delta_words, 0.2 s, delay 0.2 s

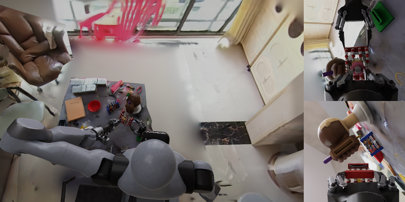R -134 1158 525, -75 0 67, -39 81 -44, 71. L -211 1115 513, 47 61 64, -43 79 -44, 26. Camera 1291, 1 86 52, 100 -1 0

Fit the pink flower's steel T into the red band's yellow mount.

R right 1 away 9 tipaway 6 ccw 3 tipright 4 close 17 L left 11 up 7 near 8 tipaway 2 tipright 2 open 5
